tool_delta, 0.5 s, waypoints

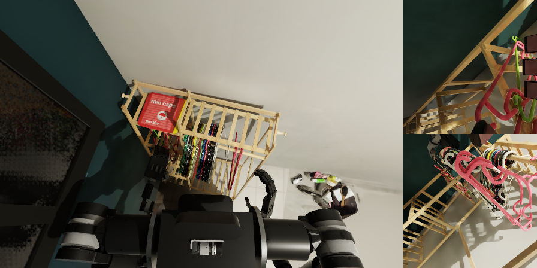R 264 1226 119, -66 -67 34, 23 26 94, 111, tips -35 86 166, 50 204 222, 47 231 198, 45 250 166. L -298 1313 333, 59 68 42, 45 15 -88, 83, tips -26 -96 161, -3 -182 188, -10 -206 164, -10 -223 134. Camera 1368, -1 93 38, 100 1 0

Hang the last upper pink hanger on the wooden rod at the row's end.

R500500500500500500499t500500500i501500500m500500500r501500500 L476500528503500498478t502499499i483522484m482523484r483522486
